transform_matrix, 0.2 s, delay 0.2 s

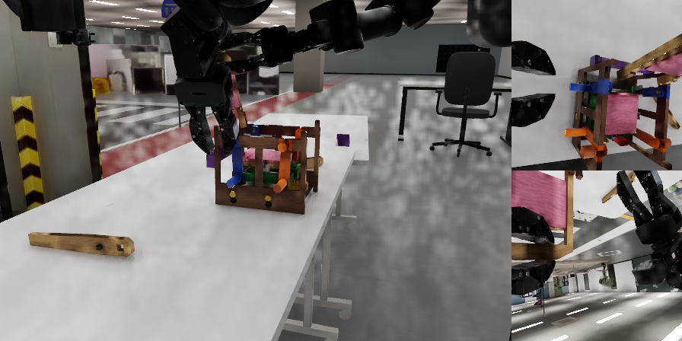R 507 -48 311, 71 69 -16, 24 -2 97, 23. L 457 124 152, 2 -49 -87, -100 -5 0, 26. Camera 174 842 318, 27 -92 -27, -96 -28 0
right matrix: -0.663 0.239 0.710 0.507 0.727 -0.018 0.686 -0.048 0.177 0.971 -0.162 0.311; gripper: 0.023
left matrix: 0.049 -0.999 0.024 0.457 -0.869 -0.054 -0.492 0.124 0.493 0.003 -0.870 0.152; gripper: 0.026

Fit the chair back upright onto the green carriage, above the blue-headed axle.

right matrix: -0.664 0.238 0.709 0.503 0.727 -0.018 0.686 -0.047 0.176 0.971 -0.161 0.292; gripper: 0.000
left matrix: 0.047 -0.999 0.023 0.457 -0.869 -0.052 -0.492 0.124 0.493 0.003 -0.870 0.152
